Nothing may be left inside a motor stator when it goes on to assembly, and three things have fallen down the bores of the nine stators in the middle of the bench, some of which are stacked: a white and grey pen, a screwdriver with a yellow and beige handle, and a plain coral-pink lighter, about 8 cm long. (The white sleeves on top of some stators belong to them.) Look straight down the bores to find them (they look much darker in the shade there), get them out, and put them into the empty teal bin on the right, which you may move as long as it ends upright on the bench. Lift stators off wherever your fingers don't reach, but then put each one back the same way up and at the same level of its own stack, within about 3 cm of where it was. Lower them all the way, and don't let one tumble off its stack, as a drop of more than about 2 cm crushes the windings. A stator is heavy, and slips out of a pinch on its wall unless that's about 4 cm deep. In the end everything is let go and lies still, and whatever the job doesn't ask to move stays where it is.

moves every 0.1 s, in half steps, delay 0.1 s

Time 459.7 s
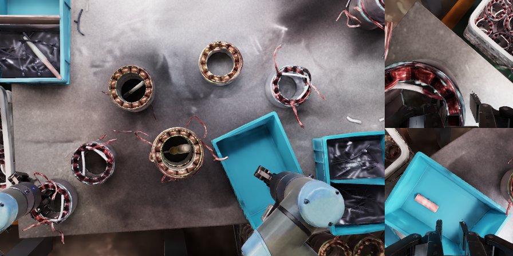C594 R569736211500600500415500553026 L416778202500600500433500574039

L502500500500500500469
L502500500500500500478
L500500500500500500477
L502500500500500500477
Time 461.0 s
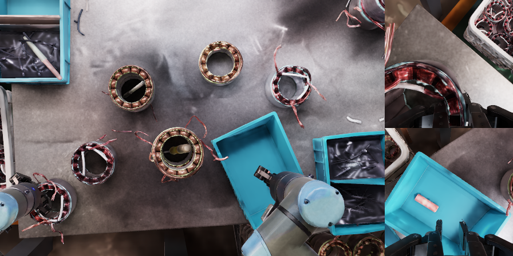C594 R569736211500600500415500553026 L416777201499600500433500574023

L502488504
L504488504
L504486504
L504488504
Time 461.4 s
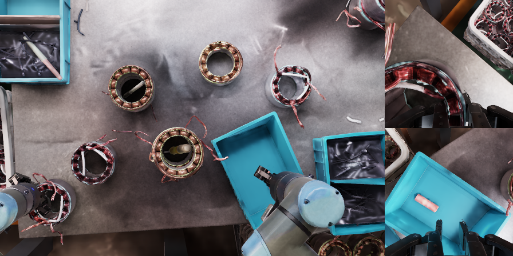C594 R569736211500600500415500553026 L416776201499600500433500574023

L502484502
L504482504
L504476504
L504474504
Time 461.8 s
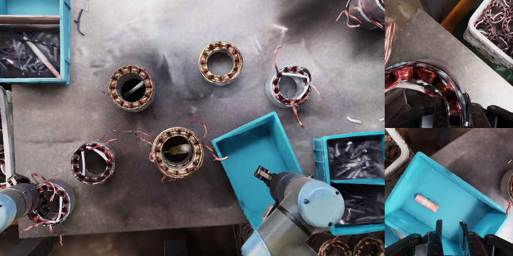C594 R569736211500600500415500553026 L416774201499600500433500574023

L504468502
L504466504
L504460504
L504458504
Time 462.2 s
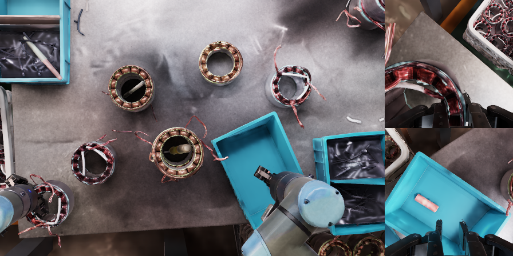C594 R569736211500600500415500553026 L416770201499600499433500574023

L504446504
L504436504
L505422506
L507414507
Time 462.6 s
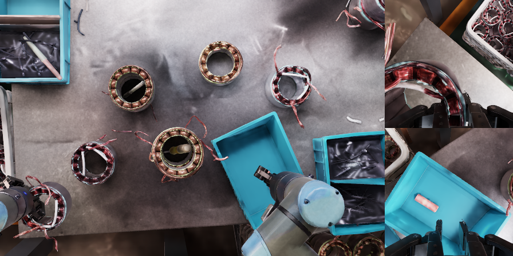C594 R569736211500600500415500553026 L416761201499600499433500574023

L520424520
L531438529
L552464548
L561480559
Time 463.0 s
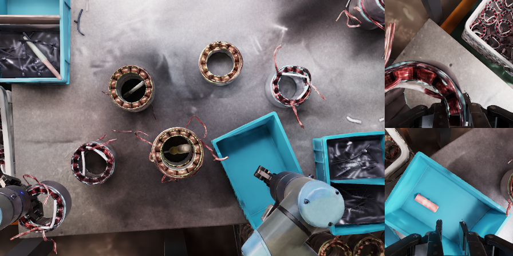C594 R569736211500600500415500553026 L420749205500600500433500574023

L581492577
L590494589
L590494587
L579496576
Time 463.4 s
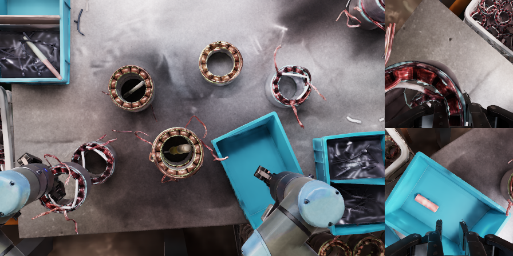C594 R569736211500600500415500553026 L434748218500600500433500574023

L557498555
L546500544
L522504524
L513508515
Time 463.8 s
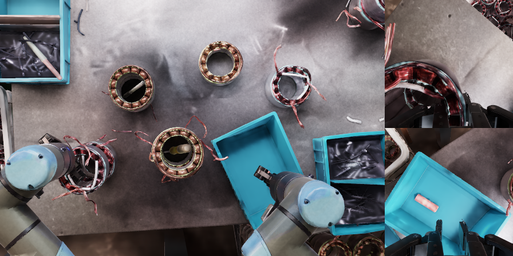C594 R569736211500600500415500553026 L444748228499600500433500574023

L505506506
L502502504
L502496502
L502494502
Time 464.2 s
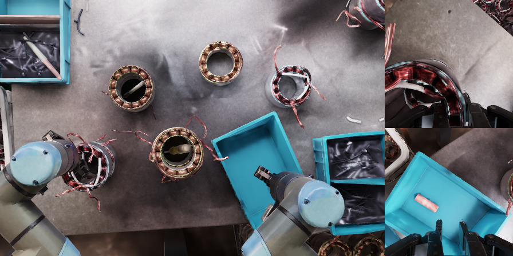C594 R569736211500600500415500553026 L445750229499600500433500574023

L502494502
L502494502
L502494502
L502494502
L500496502
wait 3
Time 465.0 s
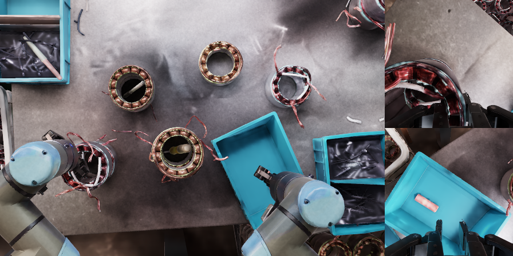C594 R569736211500600500415500553026 L445749229500600500433500574023

hold
L500510498
L500520498
L500534498
L500544500
L500540498
L500530498
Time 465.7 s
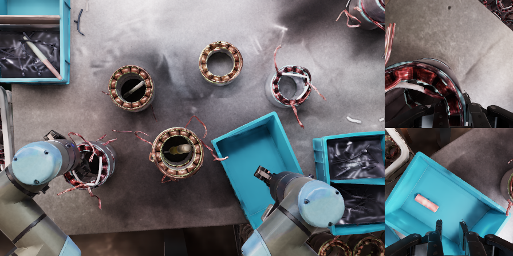C594 R569736211500600500415500553026 L445754229500600500433500574023

L500522498
L500522500
L500516498
L500510498
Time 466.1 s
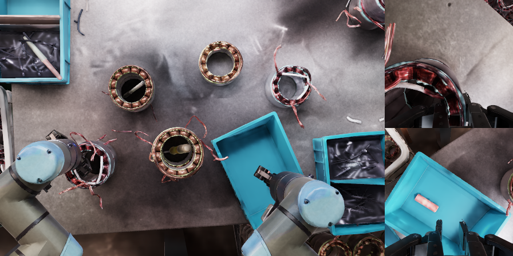C594 R569736211500600500415500553026 L445757229500600500433500574023

L500506498498500502523
L500506500500500502523
L500506500500500502523
L498506498500500500517
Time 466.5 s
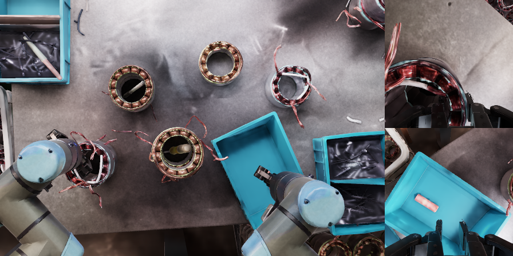C594 R569736211500600500415500553026 L446758229500600500433500574035

L496504496498500500505
L496504498
hold
hold
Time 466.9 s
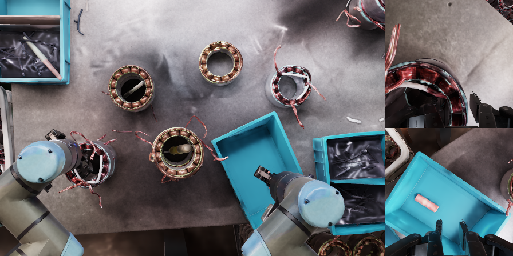C594 R569736211500600500415500553026 L445758229500600500433500574046

hold
L500484500
L500464500
L502422500
L502392500
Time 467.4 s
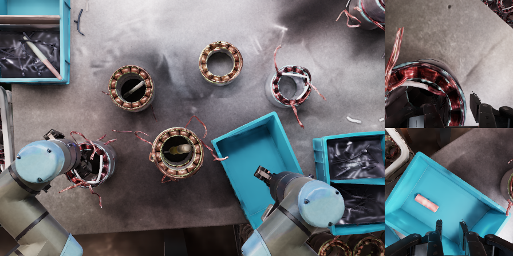C594 R569736211500600500415500553026 L445755229500600500433500574046

L509392509500488500500
L516410519500476500500
L530448540502452500500
L539476553502438500500
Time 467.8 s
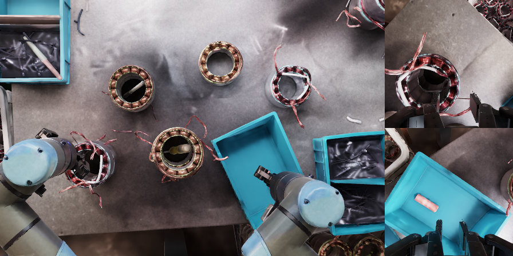C594 R569736211500600500415500553026 L447737231500600500426500567046

L546498566500422500500
L548500568500420500500
L550500570500418500500
L552500568500418500500
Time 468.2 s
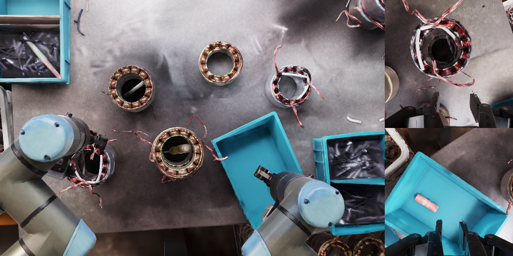C594 R569736211500600500415500553026 L455735243500600500404500526046

L550500570500416500500
L550500568500416500500
L548500564500422500500
L543500560500430500500
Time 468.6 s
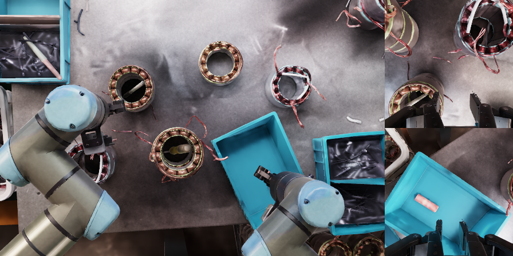C594 R569736211500600500415500553026 L465735255500600500403500474046

L532500545500448500500
L523500532500462500500
L509502513500482500500
L505502506500492500500
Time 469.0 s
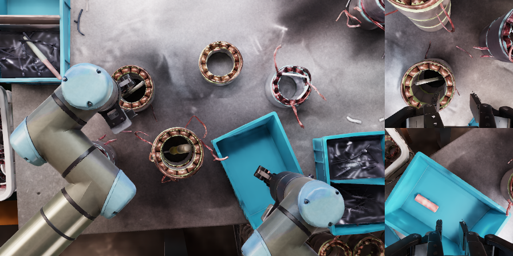C594 R569736211500600500415500553026 L470735263499600500416500445046

L500500500
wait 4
L502516498500492500500
L504532496500484500500
L507568491500470500500
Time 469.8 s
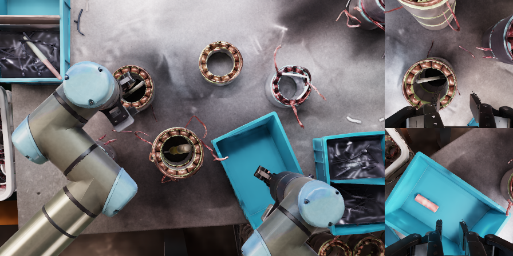C594 R569736211500600500415500553026 L471737263500600500419500442046

L513590487500460500500
L511604489500466500500
L507600493500478500500
L502584498500492500500
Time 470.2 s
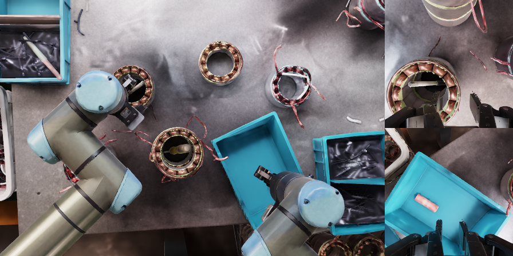C594 R569736211500600500415500553026 L473752262500600500433500426046

L500570498
L500552498
L500546498
L500526498
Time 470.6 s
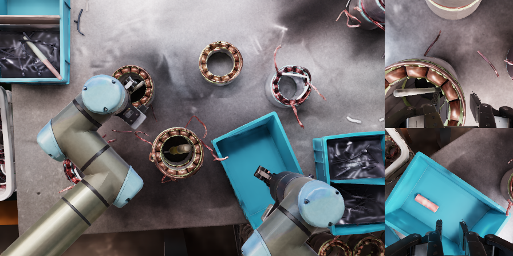C594 R569736211500600500415500553026 L473764261500600500435500424046

L500514498
L500502498500500500460
L500502498500500500460
L500500498500500500460
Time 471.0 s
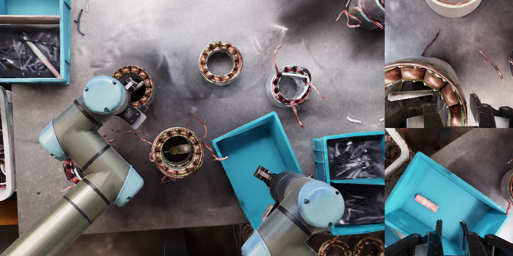C594 R569736211500600500415500553026 L472766261500600500435500424039

L502500500500500500469
L500500500498500500474
L500500500498500500474
L500500500500500500474
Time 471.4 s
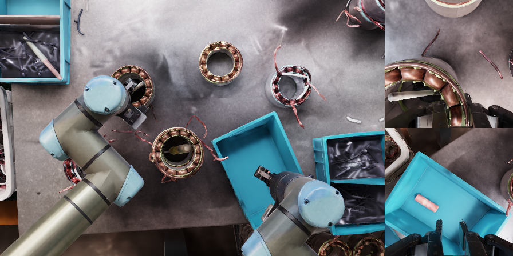C594 R569736211500600500415500553026 L473766261500600500435500424026

hold
hold
hold
L500496500
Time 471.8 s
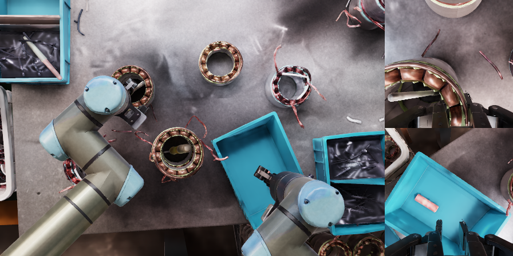C594 R569736211500600500415500553026 L473767261500600500435500424026

L500494500
L500492500
L500492500
L500490500
L500488502
L500486502
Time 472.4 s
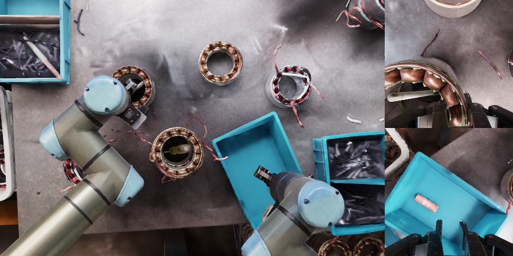C594 R569736211500600500415500553026 L472766261499600500435499424026

L502484502
L502482502
L502478504
L504472504
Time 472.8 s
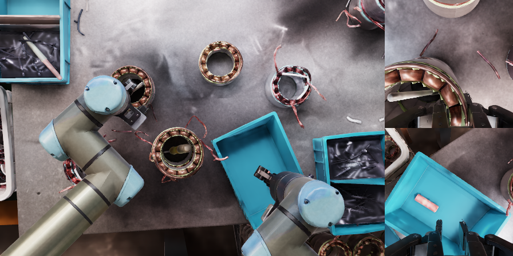C594 R569736211500600500415500553026 L472766261499600499435499424026

L504468504
L504462504
L505458506
R487498509500504500500 L505452506
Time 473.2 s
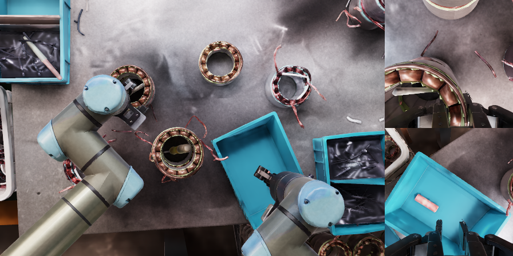C594 R569736211500600500415500553026 L472763261499600499435498424026

R472496521500506500500 L504450504
R438490544500512500500 L504442504
R415488562500516500500 L504438504
R390486578500522500500 L501430506
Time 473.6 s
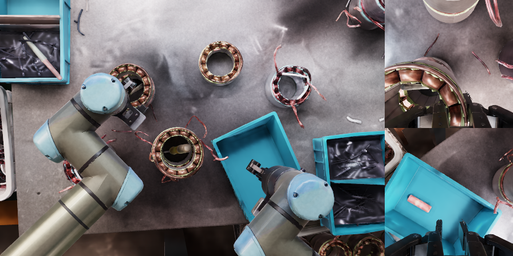C594 R562735216500600500418500558026 L472756261499600499435498424026

R383484584500524500500 L496426504
R375484587500524500500 L477438510
R375484587500524500500 L461454511
R375484587500524500500 L429474518
